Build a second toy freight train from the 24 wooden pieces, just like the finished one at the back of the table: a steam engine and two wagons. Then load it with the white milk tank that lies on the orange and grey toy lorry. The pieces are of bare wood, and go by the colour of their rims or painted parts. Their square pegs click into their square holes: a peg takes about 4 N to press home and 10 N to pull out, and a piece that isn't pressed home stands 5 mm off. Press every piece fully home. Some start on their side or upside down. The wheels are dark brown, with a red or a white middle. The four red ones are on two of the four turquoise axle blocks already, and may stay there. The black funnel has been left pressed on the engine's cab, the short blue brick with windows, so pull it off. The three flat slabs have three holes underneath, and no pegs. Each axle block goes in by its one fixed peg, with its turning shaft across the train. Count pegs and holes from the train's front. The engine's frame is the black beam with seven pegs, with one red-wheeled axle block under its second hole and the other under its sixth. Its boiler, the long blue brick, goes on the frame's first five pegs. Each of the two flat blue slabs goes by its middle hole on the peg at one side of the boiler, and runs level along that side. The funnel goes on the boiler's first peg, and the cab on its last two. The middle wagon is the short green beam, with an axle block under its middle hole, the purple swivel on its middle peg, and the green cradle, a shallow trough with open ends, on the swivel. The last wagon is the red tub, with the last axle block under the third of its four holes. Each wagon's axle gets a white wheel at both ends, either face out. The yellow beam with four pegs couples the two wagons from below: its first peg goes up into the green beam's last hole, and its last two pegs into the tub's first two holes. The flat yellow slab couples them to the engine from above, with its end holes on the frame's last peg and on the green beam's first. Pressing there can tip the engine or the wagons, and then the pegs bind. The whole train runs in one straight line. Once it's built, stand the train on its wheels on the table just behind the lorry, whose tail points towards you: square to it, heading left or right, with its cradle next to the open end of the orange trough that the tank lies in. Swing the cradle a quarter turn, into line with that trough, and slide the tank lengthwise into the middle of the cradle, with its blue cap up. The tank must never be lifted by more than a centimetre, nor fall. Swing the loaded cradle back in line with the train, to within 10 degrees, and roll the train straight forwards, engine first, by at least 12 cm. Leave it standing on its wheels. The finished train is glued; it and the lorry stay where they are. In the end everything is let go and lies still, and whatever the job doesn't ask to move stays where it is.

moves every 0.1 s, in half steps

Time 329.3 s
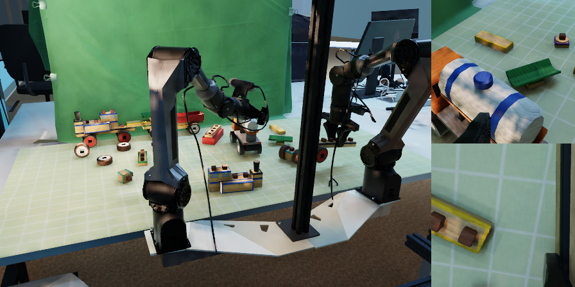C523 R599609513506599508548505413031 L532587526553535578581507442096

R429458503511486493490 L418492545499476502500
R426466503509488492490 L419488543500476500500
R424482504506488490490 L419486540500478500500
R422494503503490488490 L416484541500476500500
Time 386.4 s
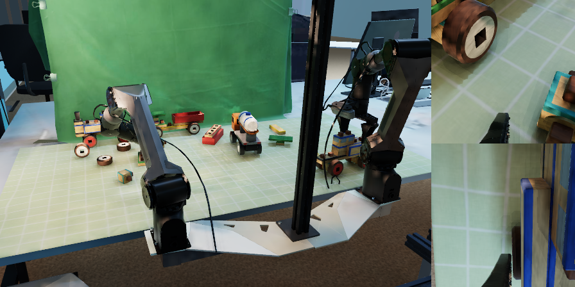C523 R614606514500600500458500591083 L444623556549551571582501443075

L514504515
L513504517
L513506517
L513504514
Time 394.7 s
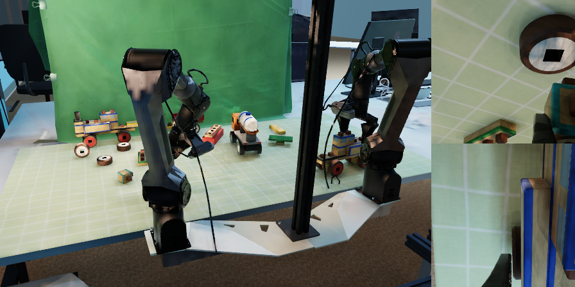C523 R614606514500600500458500591083 L466611485462587531436499423033

L508522502501506498490
L510522503501506498490
L508522502
L508520502
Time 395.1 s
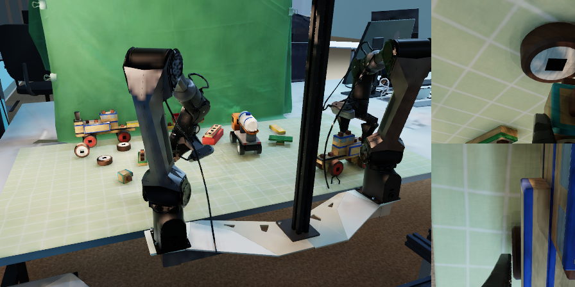C523 R614606514500600500458500591083 L466613485462587531435499424033

L509516501
L509510501
L509508501
L509508501
L509508501
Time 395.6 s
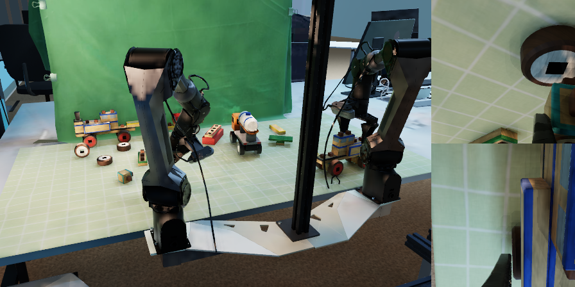C523 R614606514500600500458500591083 L466614485462587531435499424033

L509508501
L506506501
L504504500
hold
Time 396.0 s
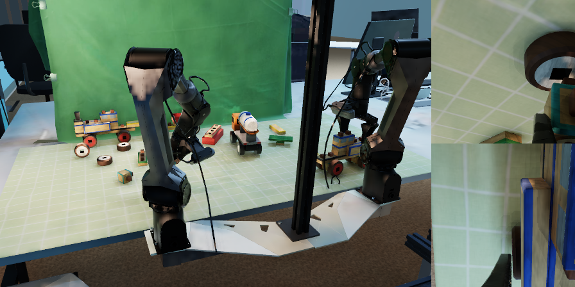C523 R614606514500600500458500591083 L467614485463587532434500425032

hold
hold
L500502500507500495490
L500502500514500492490
L500500500519500488490
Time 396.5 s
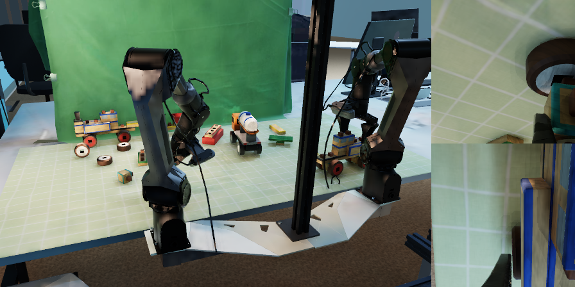C523 R614606514500600500458500591083 L467615485465587535433504425032

L500496500522500485490
L499496502516500488490
L499498502510498494490
L498498503506498497490
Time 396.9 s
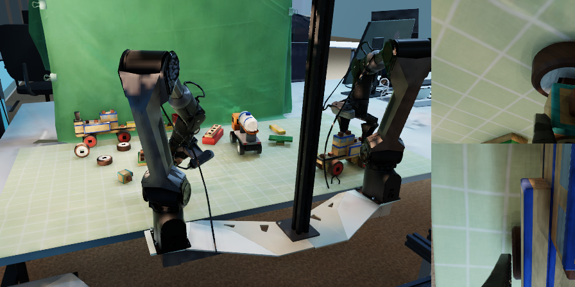C523 R614606514500600500458500591083 L468616485470586541434512426032

L498500503
hold
hold
hold
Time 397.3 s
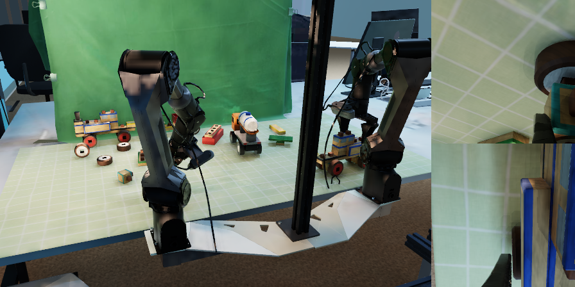C523 R614606514500600500458500591083 L468616485470585543434513426032

hold
hold
hold
hold
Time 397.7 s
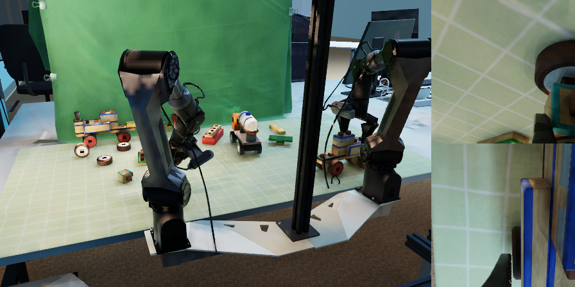C523 R614606514500600500458500591083 L467616485470585543434514426032

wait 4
L498502499
hold
L498504499
L498506499
L498506499
L499508497
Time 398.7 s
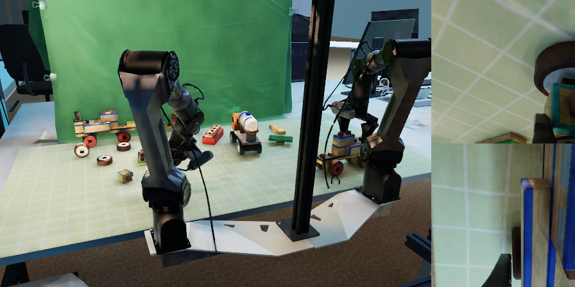C523 R614606514500600500458500591083 L467617485470585543435515426032

L499508497
L501508498
L503508499
L503506499
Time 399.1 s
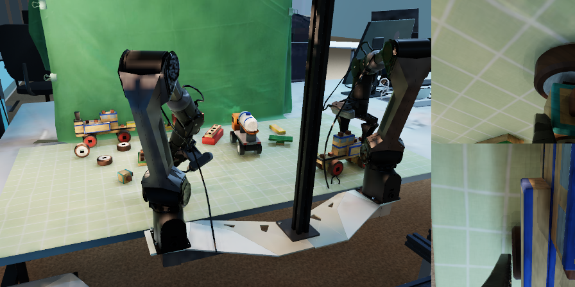C523 R614606514500600500458500591083 L467617484470585543435515425032

L502506501
L502504501
L503504502
L502504501
L502504501
L502504501
L502504501
L502504501
L502504501
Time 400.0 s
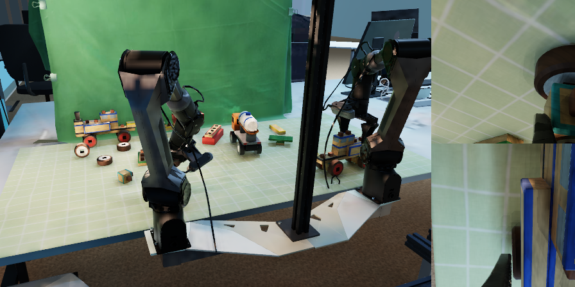C523 R614606514500600500458500591083 L467617484470585543435515425032

L502504501
hold
hold
L500488504497490501490
L498474508500478500490
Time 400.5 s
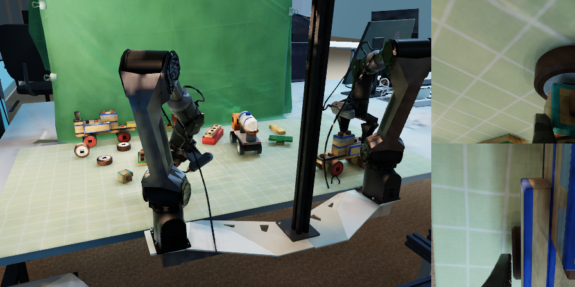C523 R614606514500600500458500591083 L467617485469585543436514425032

L498456508500464500490
L496444502499454497490
L498454496499454497490
L501468491498456496490
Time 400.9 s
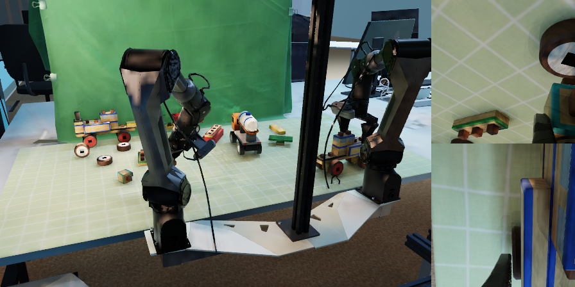C523 R614606514500600500458500591083 L467611486462585536452515413032

L502492489497470498490
L501504494498482499490
L500510496498490499490
L500512496501492498490
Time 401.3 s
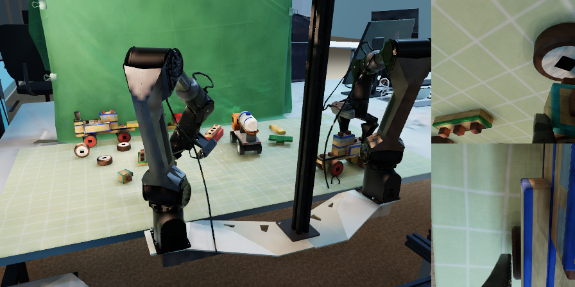C523 R614606514500600500458500591083 L467612485459586530461514409032

L499508497
L501510498
L502510501
L500508500
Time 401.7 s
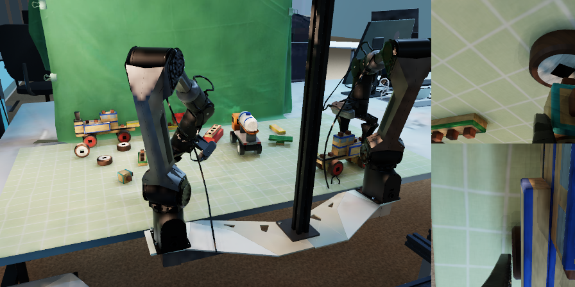C523 R614606514500600500458500591083 L467614485459586529463514408032

hold
hold
hold
hold
L500492500498510499490
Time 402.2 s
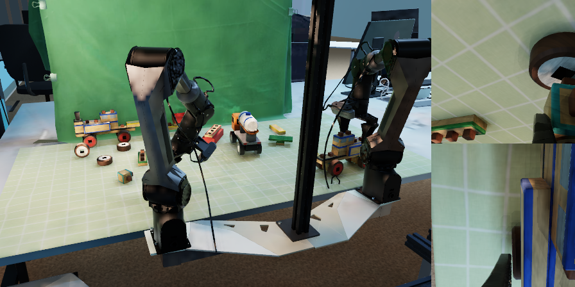C523 R614606514500600500458500591083 L467614485459586530463514408032

L498488499497520498490
L497480501497532498490
L498476499498538496490
L501472498499542497490
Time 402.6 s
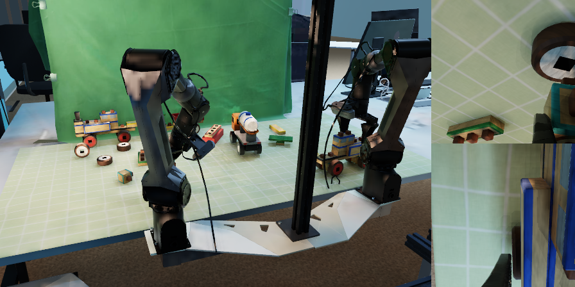C523 R614606514500600500458500591083 L466611485465587535447513416032

L503470499501544498490
L502484501504540500490
L502500504504534500490
L502512501504520500490
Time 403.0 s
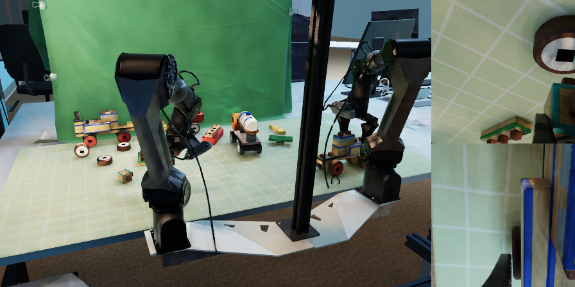C523 R614606514500600500458500591083 L467610485472586542431512429032

L503514502503510499490
L502512501
L501510503
L498512503
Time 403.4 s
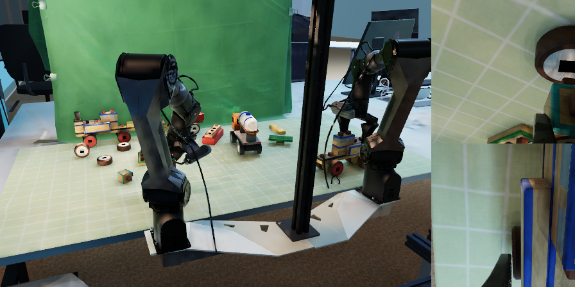C523 R614606514500600500458500591083 L467612485474586544429513431032

L498516503
L499510502
L499504502
hold
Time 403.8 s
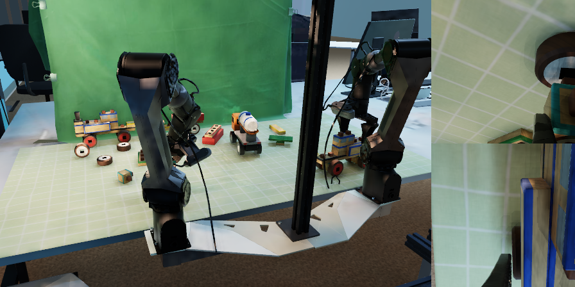C523 R614606514500600500458500591083 L467614485474586544428513431032

hold
hold
L497504501
L498508499
L498510499
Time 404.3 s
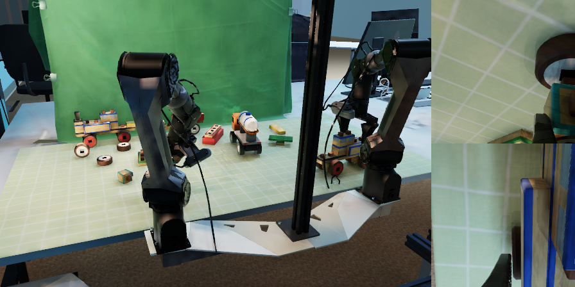C523 R614606514500600500458500591083 L467615485474586544429514431032

L498510499
L498506499
L498504499
hold
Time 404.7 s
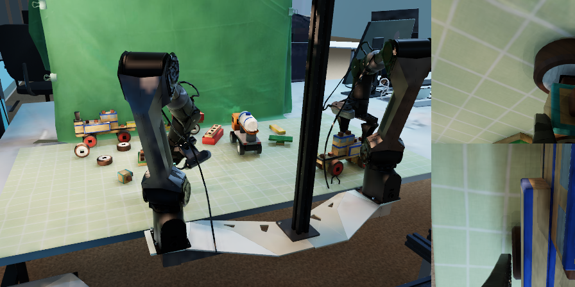C523 R614606514500600500458500591083 L467616485474586544429514431032

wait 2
L498504499
L498508499
L500508500
L500508500
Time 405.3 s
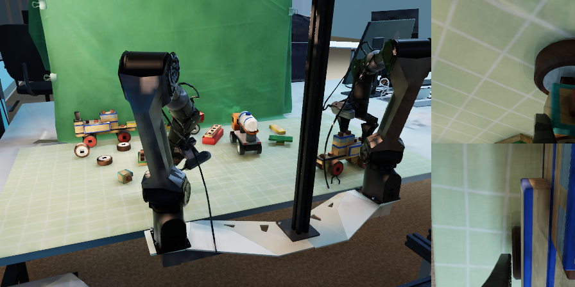C523 R614606514500600500458500591083 L467616485474586544429514431032

L499510497
L499508497
L499506497
L499506495
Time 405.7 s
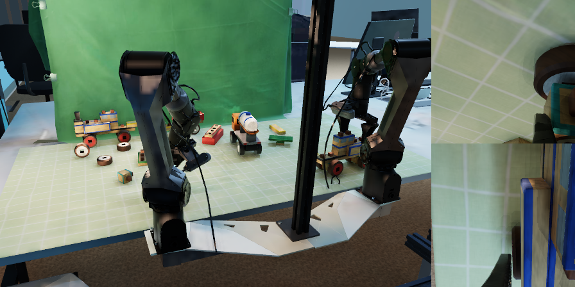C523 R614606514500600500458500591083 L467617485474586544429514431032

L499506495
L499504495
L499504495
L499504495
L499504495
L499504495
L499502495
L499502495
L500502496
L500502496
L498502496
L498502496
L498502496
L499510490495500501490
L497518485490498501490
L495524481490498501490
L494530475487498502490
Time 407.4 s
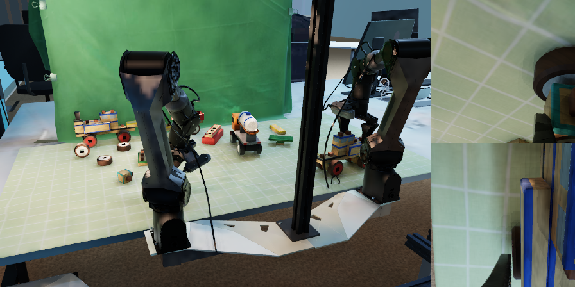C523 R614606514500600500458500591083 L467618485474586545428514432032

L494532471486496501490
L493534468485496503490
L492530470487494502490
L493528473487494502490
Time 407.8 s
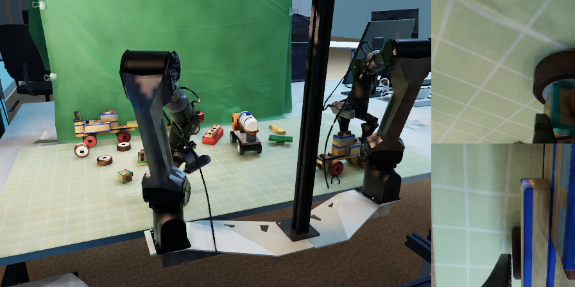C523 R614606514500600500458500591083 L467619484474586545428514432032

L492526474487494502490
L493526473487494502490
L496516484493496500490
L497508494496498500490
L498502499498498499490
L499496502500500500490
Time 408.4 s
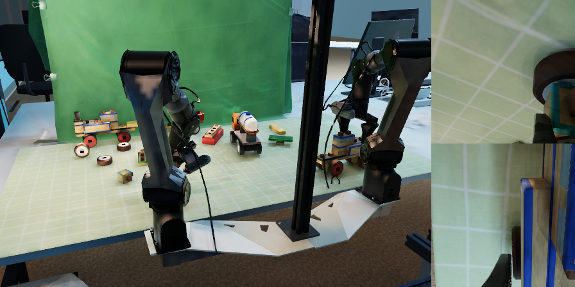C523 R614606514500600500458500591083 L467619484474586545428514432032

L500492500
L498490499
L498490499
L500488500
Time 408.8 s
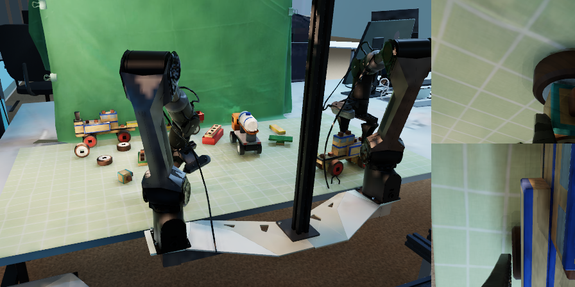C523 R614606514500600500458500591083 L467619484475586544427513433032

L500488500
L499488502
L498488503
L498488503
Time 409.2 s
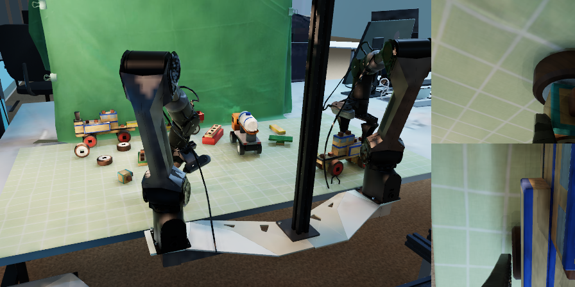C523 R614606514500600500458500591083 L467619484475587543428513432032

L500488504
L500488504
L500488504
L498488503
L498490503
L500490504
L499490506
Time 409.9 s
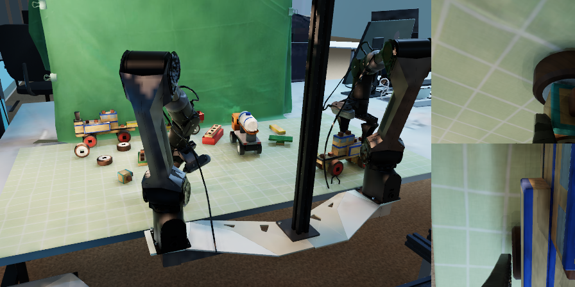C523 R614606514500600500458500591083 L467619484474587543428513432032

L499490506
L499490506
L500486507
L500484507
L500482504
L501484503
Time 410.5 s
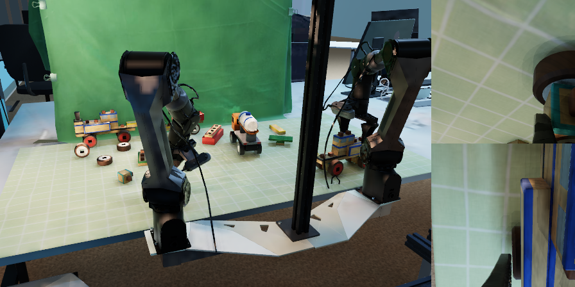C523 R614606514500600500458500591083 L467617484475587543428513432032

L501488503
L501490503
L499492502
L501492503
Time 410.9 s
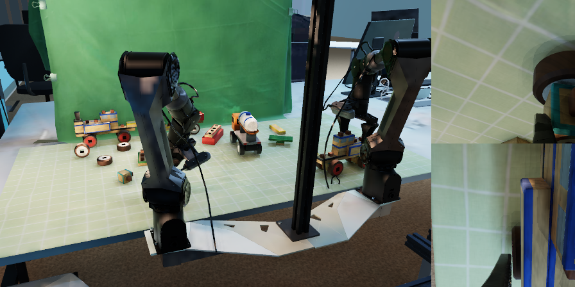C523 R614606514500600500458500591083 L467617484474587543428513431032

L501494503
L501494503
L500494504
L500494504
L500494504
L501494503
L501494503
L499496502
L499496502
L501496503
L501502503
L501510503
L501516503
L500522500
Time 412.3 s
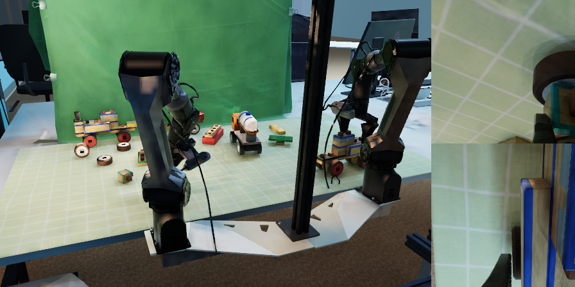C523 R614606514500600500458500591083 L466617484474586543429513431032

L503520499
L503514499
L503508499500502500522
L503508499500502500522
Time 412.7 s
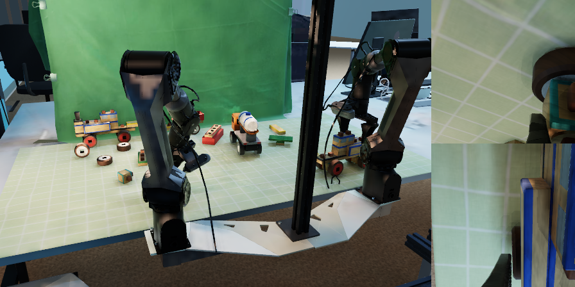C523 R614606514500600500458500591083 L466618484473586543429513430044

L501508498500502500515
L501508498
L502508497
L504508498
L504508498
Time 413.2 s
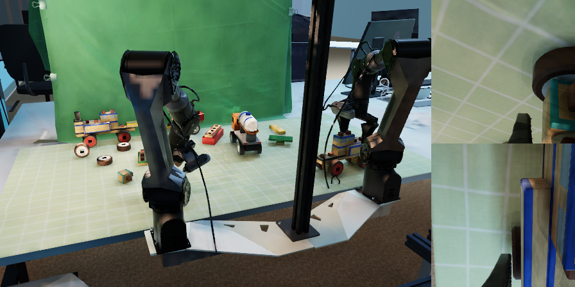C523 R614606514500600500458500591083 L466618484473586544430513430052

L510488487
L516468477
L518452473498498499525
L514444476498492496525
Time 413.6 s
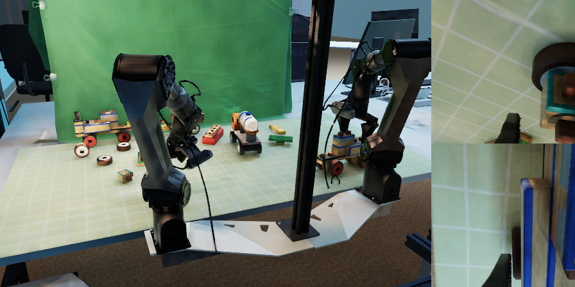C523 R614606514500600500458500591083 L468613482474586544430514430070

L505452496499478490514
L496464511499468486500
L489474526500460484500
L484482532501454482500
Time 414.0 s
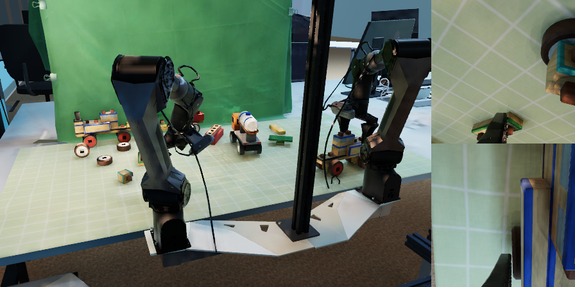C523 R614606514500600500458500591083 L468606485473587541443519420077

L481486533502452480500
L480486535502452480500
L479486536502452480500
L478488538502452480500
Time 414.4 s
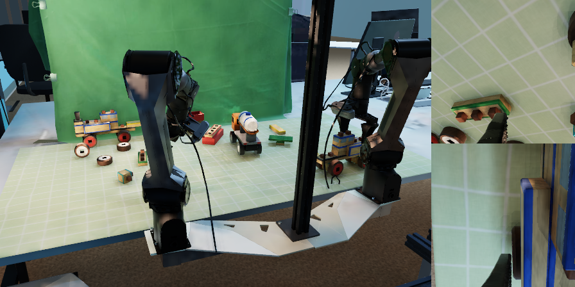C523 R614606514500600500458500591083 L464603491472589535467526409077

L476490537502452480500
L474490536503452479500
L472492537503452479500
L471492538503452479500
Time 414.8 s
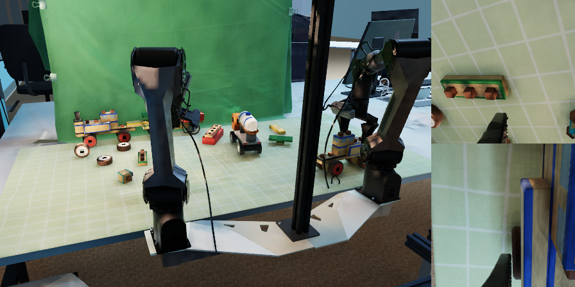C523 R614606514500600500458500591083 L459601497473591531495530405077

L469492537503452479500
L467494536503452479500
L465496535503452479500
L463498536504452477500
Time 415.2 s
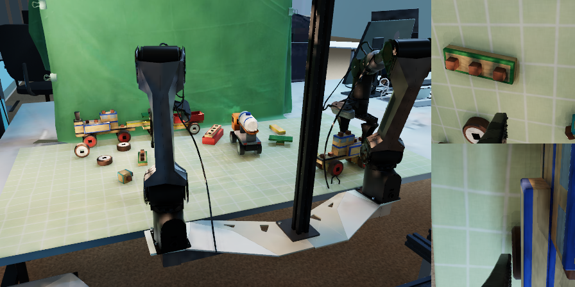C523 R614606514500600500458500591083 L453600504476593526523532408077

L461502535506452478500
L459506534506454478500
L457510535504454477500
L455514534504454477500
